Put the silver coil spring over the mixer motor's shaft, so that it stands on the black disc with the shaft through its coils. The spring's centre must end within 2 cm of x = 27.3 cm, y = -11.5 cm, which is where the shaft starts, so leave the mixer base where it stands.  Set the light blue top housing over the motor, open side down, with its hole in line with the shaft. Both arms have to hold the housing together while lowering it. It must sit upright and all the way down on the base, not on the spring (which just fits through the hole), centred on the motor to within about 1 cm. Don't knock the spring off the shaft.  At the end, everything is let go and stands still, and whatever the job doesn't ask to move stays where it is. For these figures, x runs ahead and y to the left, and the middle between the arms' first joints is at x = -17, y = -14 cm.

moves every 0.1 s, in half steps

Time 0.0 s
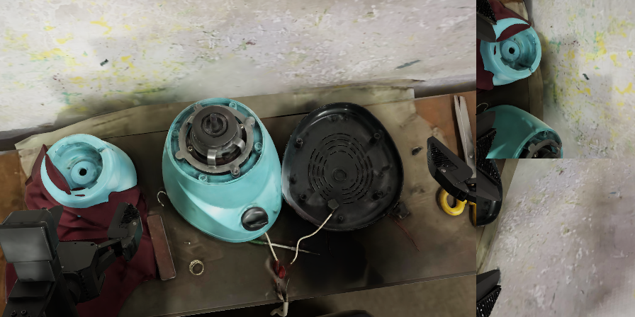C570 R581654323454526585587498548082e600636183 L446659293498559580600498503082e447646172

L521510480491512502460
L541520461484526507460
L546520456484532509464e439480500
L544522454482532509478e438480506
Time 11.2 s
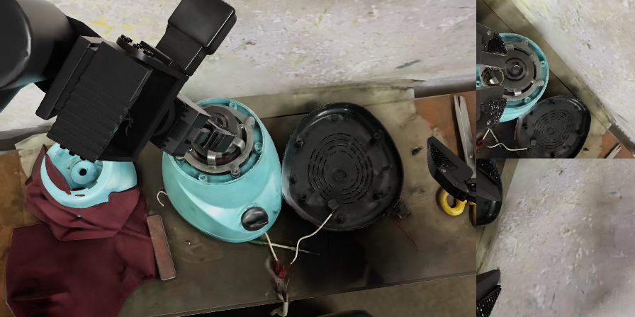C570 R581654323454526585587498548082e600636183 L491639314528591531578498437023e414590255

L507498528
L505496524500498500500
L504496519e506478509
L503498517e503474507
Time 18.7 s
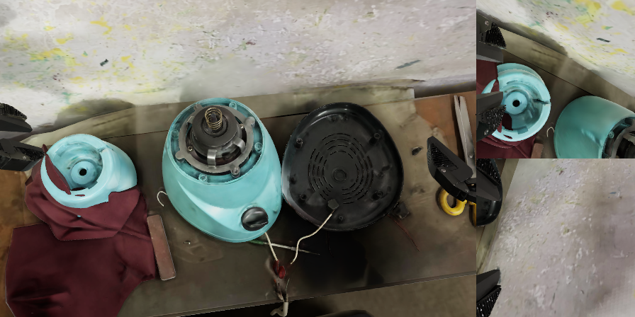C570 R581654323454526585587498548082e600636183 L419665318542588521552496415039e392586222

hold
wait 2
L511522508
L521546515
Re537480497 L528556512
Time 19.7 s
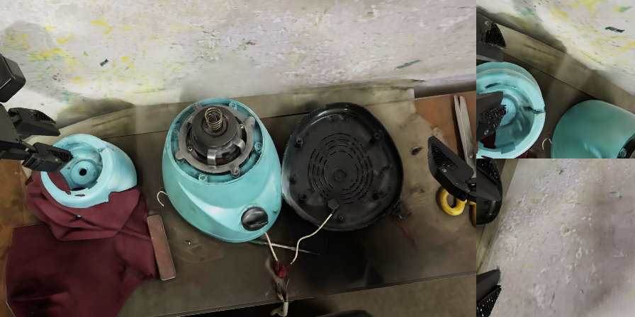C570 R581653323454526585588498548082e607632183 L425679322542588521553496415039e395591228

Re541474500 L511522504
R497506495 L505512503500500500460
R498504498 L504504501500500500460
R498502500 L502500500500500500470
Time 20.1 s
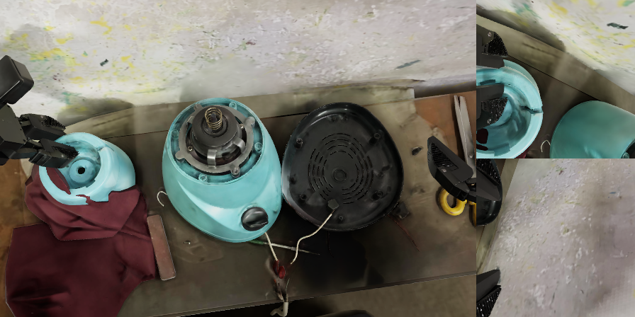C570 R581654323454526585588498548082e611630183 L426681323542588522553496415020e396592229

L500502498500500500481
L500502498500500500481
L502500498500500500481
R486486499494500499460 L508486510500494500490
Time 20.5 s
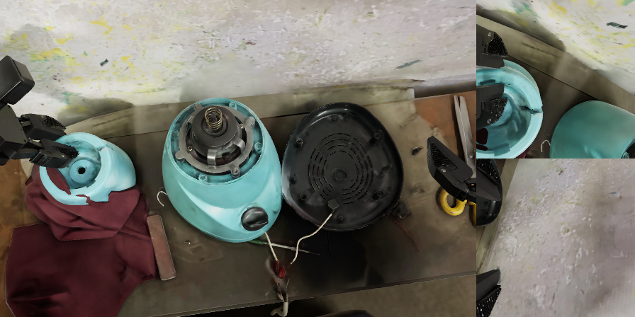C570 R580654323454527585588499548081e612630183 L426681323541589522553496416020e396592229

R474472499490500500460 L514470521500488500490
R457450501488498500464 L519440526500484498490
R453444502484498497477e539504549 L521416525502480498490
R442428502482496496493e540520586 L520398514504476501490
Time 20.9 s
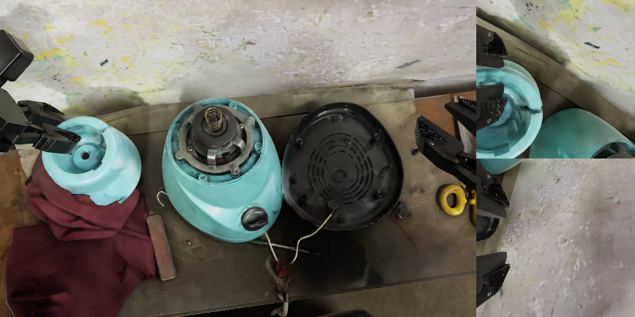C570 R572647322454538580587506548043e616631192 L429670326538589526565495424020e395589230

R438422502478496496500 L518388504502474500490e492478488
R436414505480496496500 L517384497502474498490e494482491
R439408510483496494500 L520386494504474499490
R438406512483498494500e594424689 L525390489502474498490
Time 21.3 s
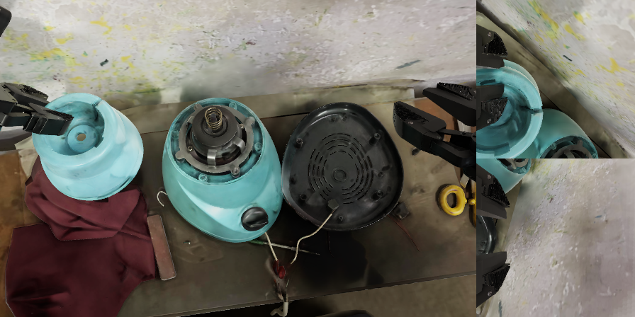C570 R559634322452549573587513548043e618637222 L432649324531589533579495439020e395584230

R432406504475496493500e647342671 L530386492504474499490
R425410497463498492500e647292669 L542390494504474499490
R430422494455502491500e616260661 L548394494502474498490
R437438497457504489500e570268637 L565404493501474496490e510442522
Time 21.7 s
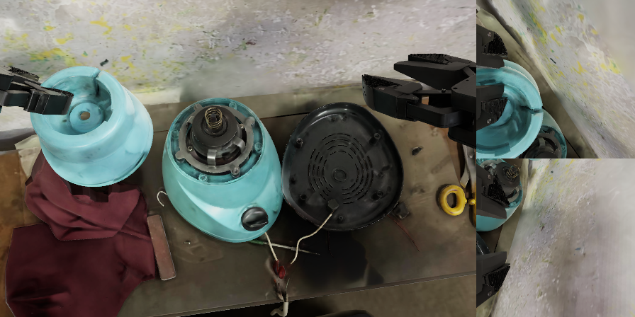C570 R544618321449560562584520550043e638612247 L438633322524589539588497452020e396582234

R470470506477506491500e522366574 L548432494501482496490e503442507
R460468504483502494500e474450578 L555428493500476498490e503436505
R439466498480498498500 L558448496500476500490
R426462501482496498500e430496600 L570468498500480500490
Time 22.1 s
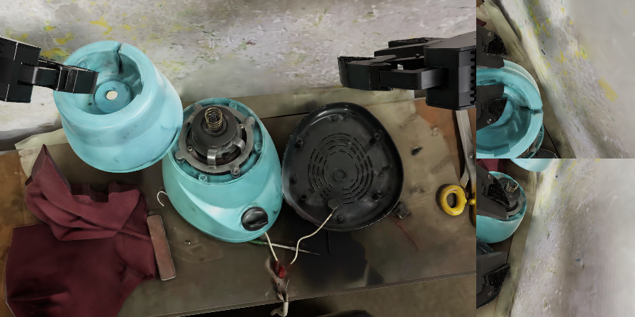C570 R534611321453573550586525544043e633595266 L451619322518588543595496469020e398571236

R434468501484496499500e441482578 L566482499500484502490
R441478500484498499500 L568490498500484500490
R435484497484498499500 L567496500500482500490
R438488495486498499500 L566500499498484500490
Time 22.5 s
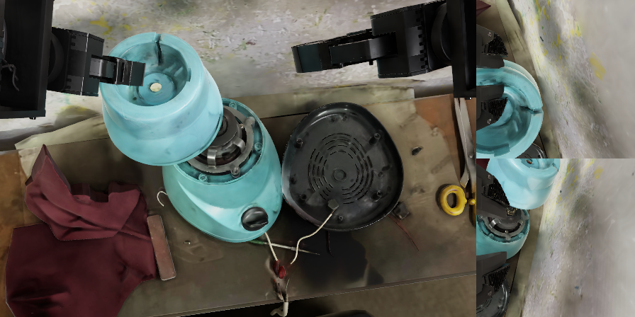C570 R521606321454579541586529542043e621594280 L464618322512588545598496482020e400569240

R462492498492500500500e481466525 L541500498500492500490
R469496500492500500500e493458515 L533500499500494500490
R475498501492500498500 L530500502500490500490
R468498496492498500500 L537502499500492500490
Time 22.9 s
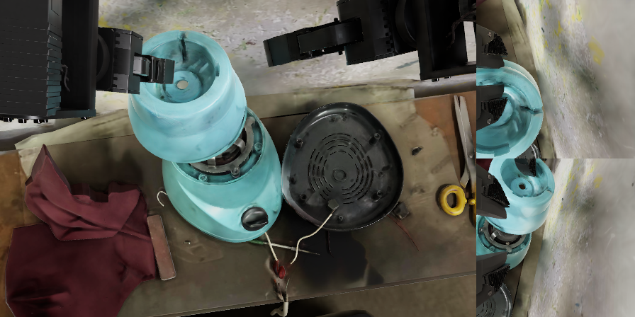C570 R516606321453581536586531540043e617589284 L470618322510588546599496487020e403569244

R474498497494498499500 L529502500500494500490
R480498498494498499500e494464509 L523502499500496500490e507482506
R484498499e504456503 L516500499500496500490e505478503
R491498502498502500500 L512498500500496500490
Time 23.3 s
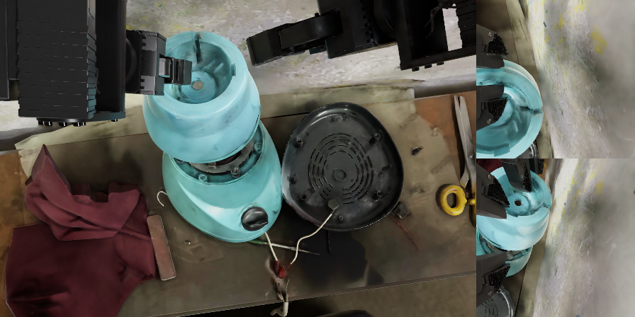C570 R511605321453582533586533540043e615584287 L475619322508589546600496491020e405567246

R488500500 L514498501
R486500497496498499500 L514498501500496500490
R484498497e497466504 L514498501
R490498498498500500500e504460499 L508500500e504478499
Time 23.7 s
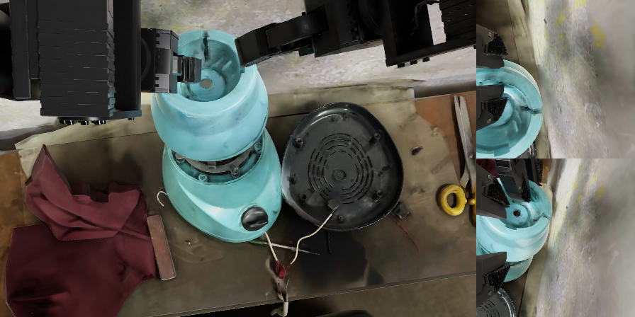C570 R508605320453583531586534539043e614581288 L478619322507589546600496493020e406566247

Le501480496
L500496500
L500496502
hold
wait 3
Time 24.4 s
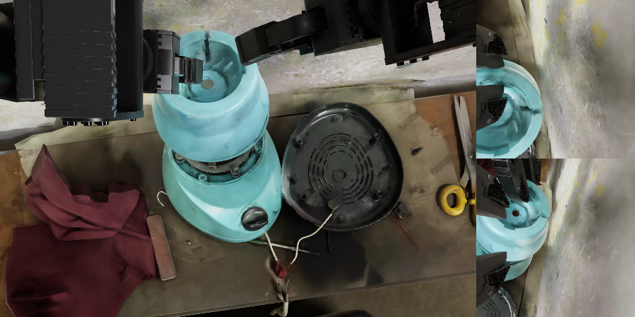C570 R508605320454583531586533539043e614579287 L478619322507589546600496493020e406564247

hold
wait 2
R489520506
R479540512
R477548512
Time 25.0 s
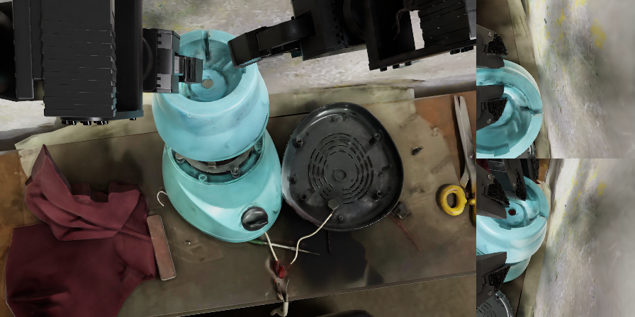C570 R506608321453583531586533539043e613580288 L478619322507589546600496493020e406564247

R479542512
R481534512e491496506 Le501484496
R484530509e493492505 Le501482496
R492522511
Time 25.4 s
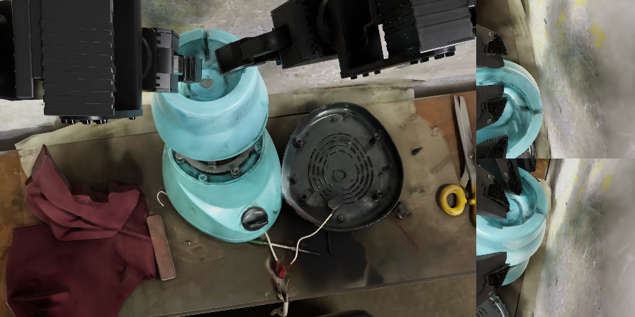C570 R503616324453583531586534539043e611581289 L478619322507589546600496493020e406562246

R492516509
R493508503500500500470
R496504501498500500470
R498502502500500500476
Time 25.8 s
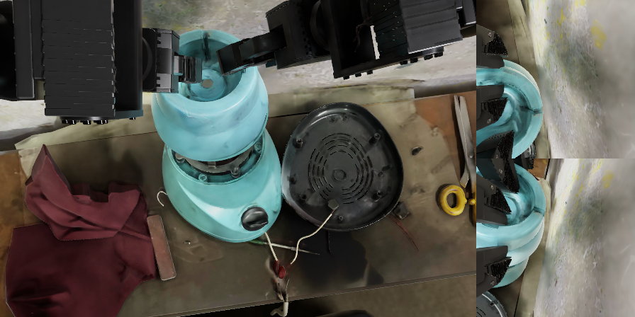C570 R502617324454583530586534539027e610581289 L478619322507589546600496494020e406562246

R500502502500500500487
R500502500500500500487
R498502500500500500487
R500520502 L502518498
R500538502 L502536498
R500556498 L505554497
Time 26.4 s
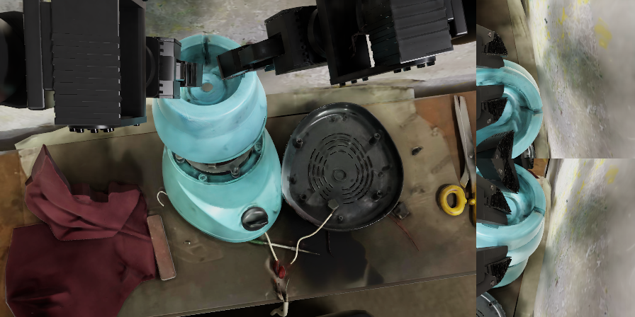C570 R502622325453583531586534539027e611583289 L478623322506588547600496494020e406563247

R500556498 L505554497
R500544498 L503544496
R500536498 L503534496
R500530500 L505530497
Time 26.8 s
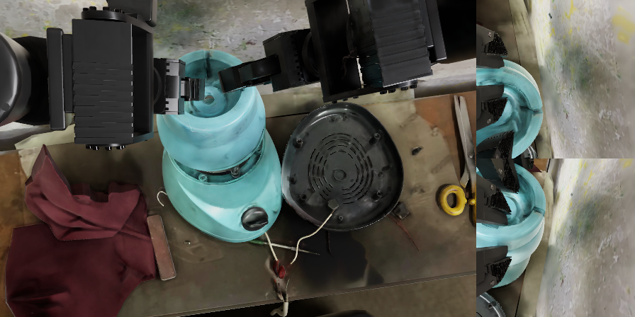C570 R502629325453583531586534539026e612586288 L478630322506588547600496494020e406567247

R502528498 L505528497
R500524498 L503522496
R500520500 L502518498
R500518500 L502516498
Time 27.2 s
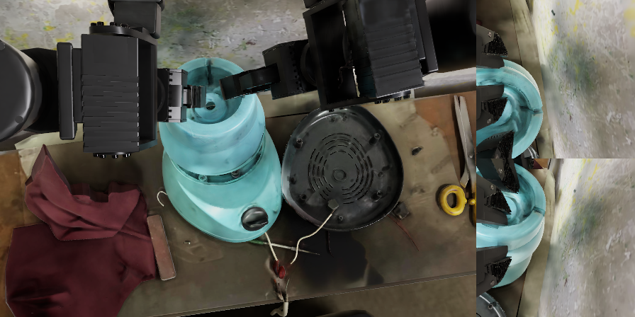C570 R502634325453583530586534539026e612588288 L478635322506588546600496494020e405569247

R500516500 L504516499
R500516500 L504516499
R500516500 L502516498
R500512500 L502510498
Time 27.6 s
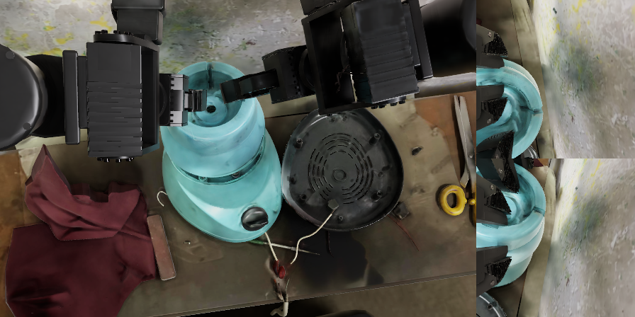C570 R502636325454583530586534539026e612589287 L478637322506588546600496494020e405570247

R500506500 L503504496
L502502498
L502502498
L502502498
L504502499
L504502499
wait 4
R502508498 L504508499
R506518499 L507516497
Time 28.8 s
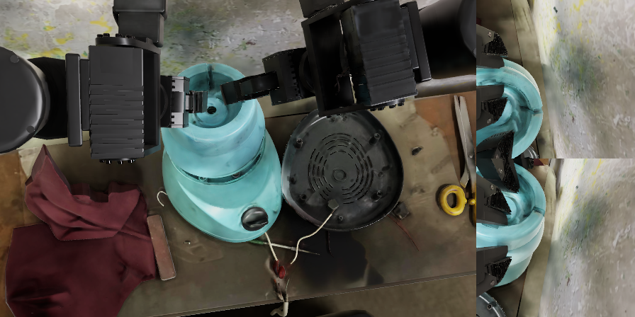C570 R502638325454583531586534539026e612590287 L478639322506588546600496494020e405571248

R504524499 L507524497
R502524498 L505524497
R500520498 L502520498
R500514498 L502514498
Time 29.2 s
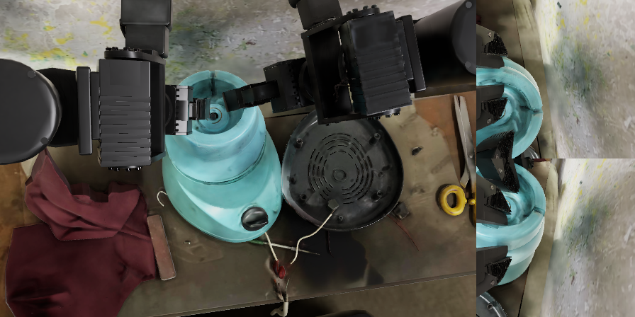C570 R502642325454583530586534539026e613591287 L479643322506588546600496494020e406572248

R500512500 L502512498
R500512500 L502512498
R500512500 L502512498
R500514500 L502512498
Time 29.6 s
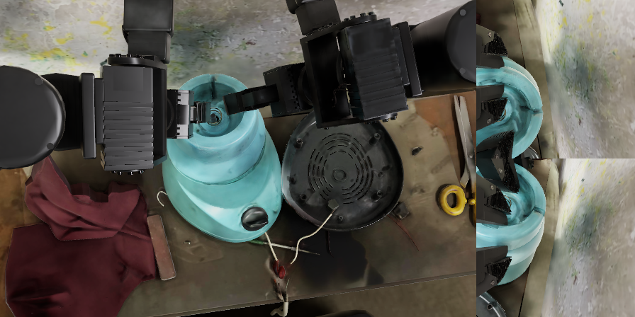C570 R503644325454583530586534539026e613592286 L479645322506588546600496494020e406574248

R500510500 L502510498
R500508498 L502508498
R500506498 L501506496
R499504496 L501504496
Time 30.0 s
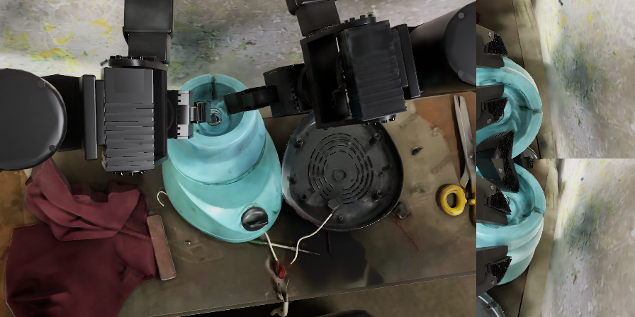C570 R503645325453583531586534539026e613593286 L479646323506588547600496494020e406574248

R499504496 L501504496
R501504496 L501504496
R501504496 L501504496
R500504498 L501504496
R498504498 L501504496
R499504496 L501504496
R501504496 L501504496
R501504496 L501502496
R500504498 L500502498
R498504498
R499504496
R501504496
R501504496
R500504498
R498504498
R499504496500500500514 L500502498500498500514
R500504498500500500511 L500502498500498500509
R501502496498498500509 L500502498500500500507
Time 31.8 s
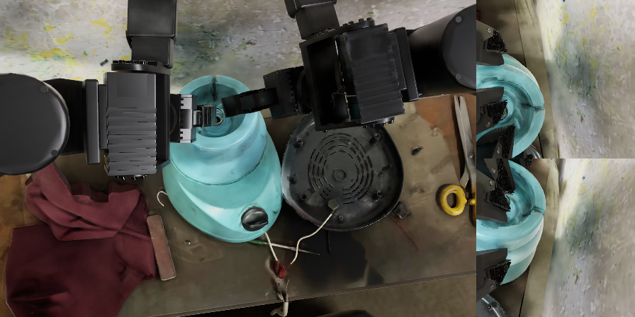C570 R503646325454583530586534539035e613593286 L480646321508588546600495493027e406574248

L493500505
L491500504
L491500504
L491500504
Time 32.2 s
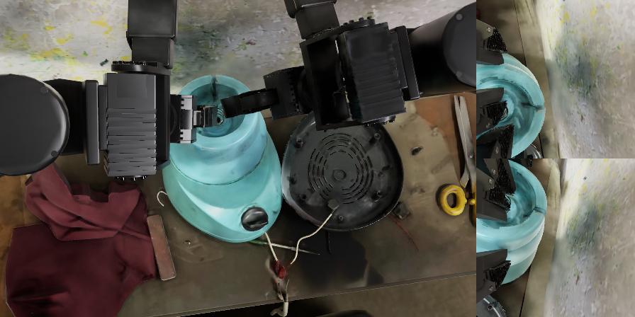C570 R503646324454583530586534539036e613592286 L480646321508588546600495493028e406574248

R505474503 L491474506
R513450507 L491448506
R526424512 L489418502
R534414505 L486402499
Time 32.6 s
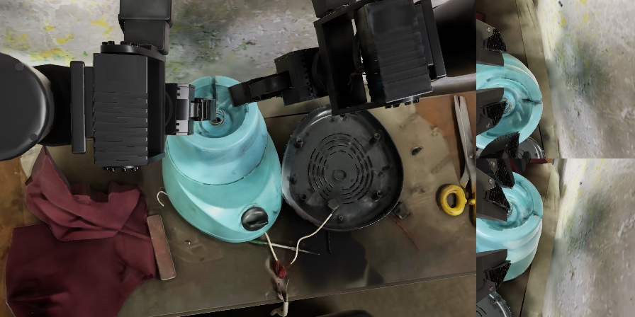C570 R506636324454584529586534539036e615588285 L480637319508589545600495493028e405570247

R541406490 L486394481
R546402477 L486392467
R528438485e521486486 L490432482
R507478497e505502497 L491470502
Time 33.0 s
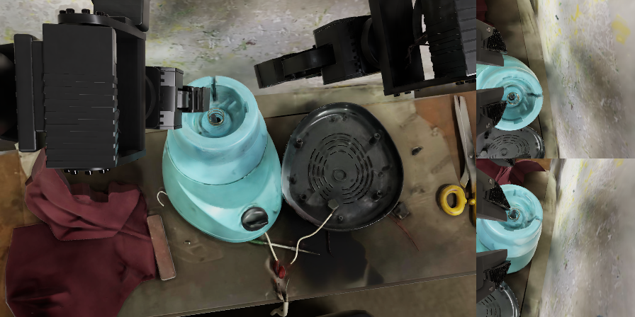C570 R513621322454583530586534539036e621583283 L479621314508588546600495493028e403564243

R499502496 L491494506
L491494506
L491494506
L491494506
L491494506
L491494506
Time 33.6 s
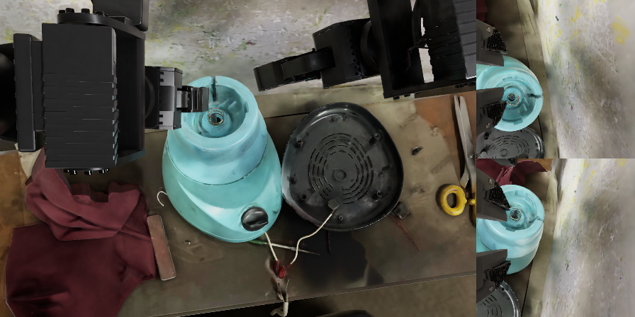C570 R513621321453583530586534539036e621583283 L479621314508588546600495493028e403563243

L493496505
L495498503
hold
hold
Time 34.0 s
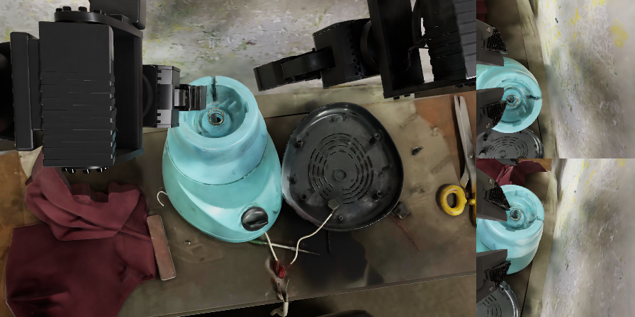C570 R513621321453583530586534539036e621583283 L478621315507588546600495493028e403563243

hold
hold
hold
hold
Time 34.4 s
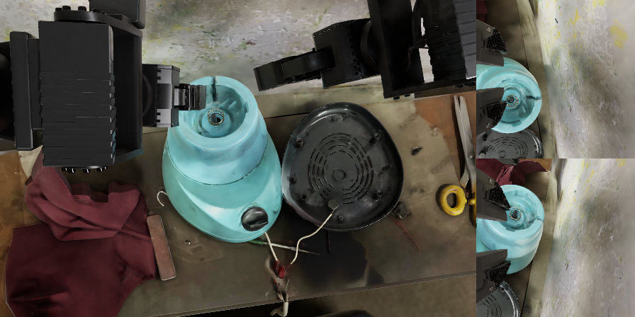C570 R513621321453583530586534539036e621583283 L478621315507588546600495494028e403563243

hold
hold
hold
hold
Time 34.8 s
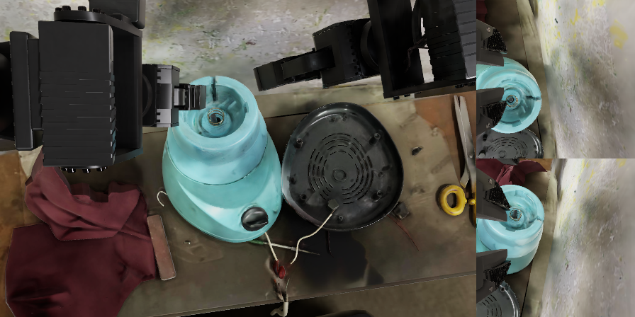C570 R513621321453583530586534539036e621583283 L478621315507588546600495494028e403563243

hold
hold
hold
hold
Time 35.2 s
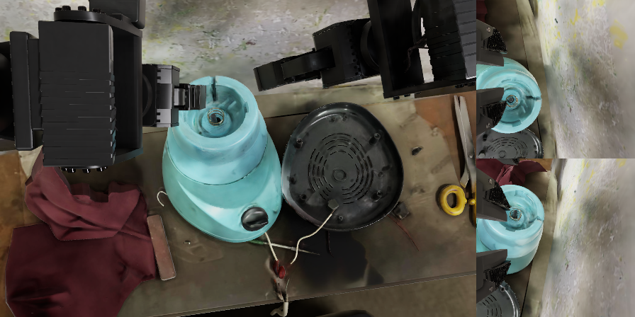C570 R513621321453583530586534539036e621583283 L478621315507588546600495494028e403563243

done
